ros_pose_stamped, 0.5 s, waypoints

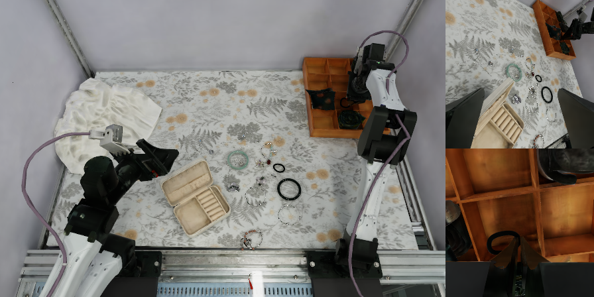R 552 -422 62, 46 -9 -88, -18 -98 0, 4. L 235 188 244, 87 -44 -20, -23 -73 64, 92. Camera -180 10 971, 51 2 -86, 1 -100 -2
right_pose: {position: {x: 0.5523, y: -0.4217, z: 0.0617}, orientation: {x: 0.966, y: -0.086, z: 0.242, w: 0.023}}
right_gripper: {position: 0.0036}
left_pose: {position: {x: 0.2347, y: 0.1882, z: 0.2435}, orientation: {x: 0.769, y: 0.094, z: 0.526, w: 0.352}}
left_gripper: {position: 0.0922}

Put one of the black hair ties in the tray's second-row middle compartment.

right_pose: {position: {x: 0.5616, y: -0.4201, z: 0.0285}, orientation: {x: 0.962, y: -0.090, z: 0.258, w: 0.023}}
right_gripper: {position: 0.0000}
left_pose: {position: {x: 0.2348, y: 0.1883, z: 0.2436}, orientation: {x: 0.768, y: 0.093, z: 0.526, w: 0.352}}
